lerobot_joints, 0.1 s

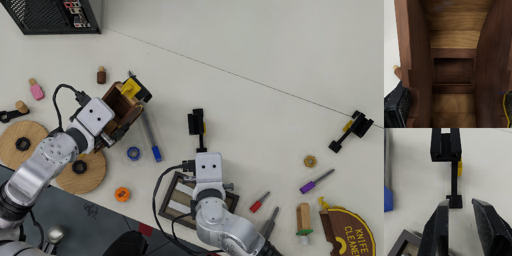R joints -45 -31 53 -19 75 33 -54, 315 16 56, 75 36 -55, 43 -90 0, 20. L joints -12 56 16 -34 -47 68 -10, 318 217 117, 79 -22 -57, -38 -91 -18, 62. Camera 105 -38 942, 28 11 -95, 37 -93 0
{"right_j1.pos": -44.6, "right_j2.pos": -30.5, "right_j3.pos": 53.1, "right_j4.pos": -19.2, "right_j5.pos": 74.6, "right_j6.pos": 32.9, "right_j7.pos": -53.9, "right_grip.pos": 25, "left_j1.pos": -11.7, "left_j2.pos": 56.5, "left_j3.pos": 16.3, "left_j4.pos": -33.9, "left_j5.pos": -46.6, "left_j6.pos": 67.8, "left_j7.pos": -10.1, "left_grip.pos": 76}

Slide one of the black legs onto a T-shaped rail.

{"right_j1.pos": -34.0, "right_j2.pos": -32.1, "right_j3.pos": 58.9, "right_j4.pos": -20.3, "right_j5.pos": 50.3, "right_j6.pos": 14.6, "right_j7.pos": -44.6, "right_grip.pos": 32, "left_j1.pos": -11.7, "left_j2.pos": 56.5, "left_j3.pos": 16.3, "left_j4.pos": -33.9, "left_j5.pos": -46.6, "left_j6.pos": 67.8, "left_j7.pos": -10.1, "left_grip.pos": 27}
